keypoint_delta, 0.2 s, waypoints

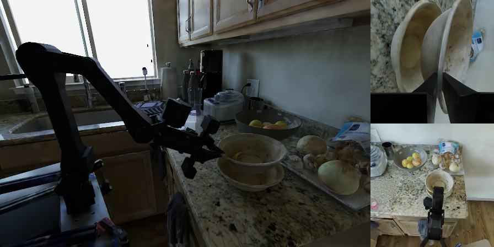R 97 280 473, 87 44 21, 43 -90 11, 4. Camera 397, -1 36 93, 100 3 0

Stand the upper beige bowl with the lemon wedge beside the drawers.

R501489500499501500496509499
